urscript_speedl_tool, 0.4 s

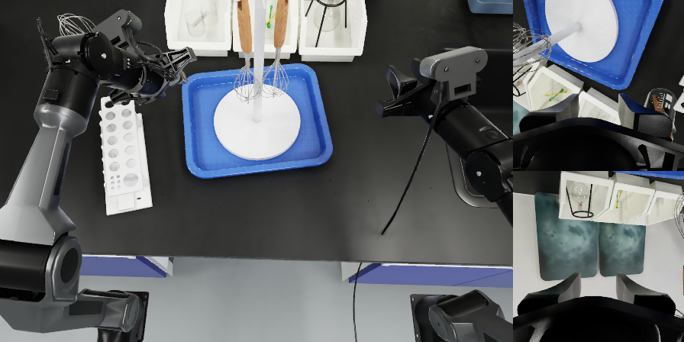R 243 503 395, -29 31 91, -95 -1 -31, 39. L -154 575 423, 29 81 51, -86 46 -23, 44. Camera 807, 1 92 40, 100 -1 0

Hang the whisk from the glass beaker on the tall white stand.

speedl(in_tool([0.000, 0.000, 0.000, 0.00, 0.00, 0.00]), a=5) # right
rq_move(135) # right
speedl(in_tool([-0.025, 0.063, 0.046, -0.46, 0.05, 1.25]), a=5) # left
rq_move(123) # left
